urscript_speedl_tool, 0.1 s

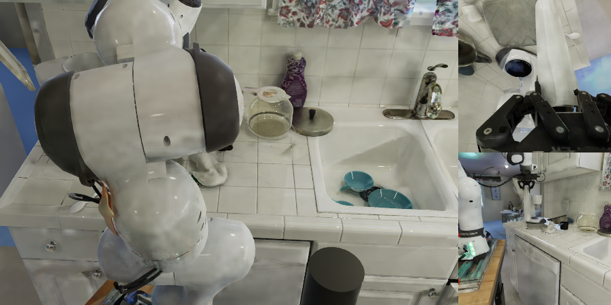R -241 576 948, -46 83 30, -54 0 -84, 43. Camera 1095, 0 62 78, 100 0 0

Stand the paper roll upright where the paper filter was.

speedl(in_tool([-0.085, 0.062, 0.073, -0.15, 0.02, -0.24]), a=5)
rq_move(247)
